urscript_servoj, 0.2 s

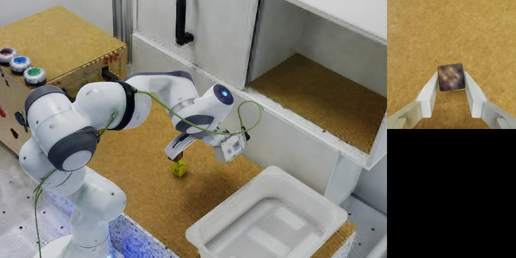R joints 9 -30 -25 -149 12 111 -66, 342 -21 90, -6 44 -90, 100 9 -2, 38. Camera -619 -909 1284, 58 50 -64, 69 -72 6
servoj([0.1560, -0.5315, -0.4445, -2.6051, 0.2092, 1.9342, -1.1540])
rq_move(132)

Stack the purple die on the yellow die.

servoj([0.1635, -0.4980, -0.4702, -2.5978, 0.2346, 1.9709, -1.1856])
rq_move(255)
